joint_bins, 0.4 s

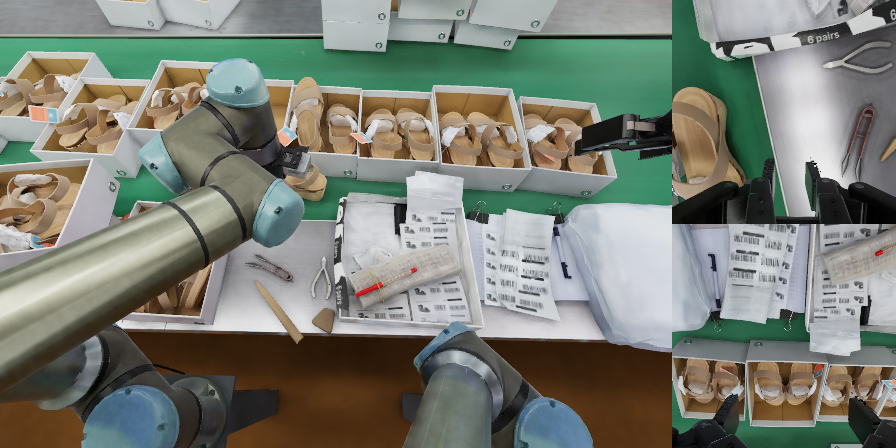R joints 44 -126 110 -95 -71 -40, 373 -376 406, 46 0 -89, 2 100 1, 87. L joints 52 -93 116 -115 -89 -115, 433 145 163, 2 0 -100, -98 21 -2, 28. Camera 68 -3 757, 46 2 -89, 3 -100 -1

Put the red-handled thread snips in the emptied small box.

128 128 128 128 128 128 254 112 102 180 105 126 150 80
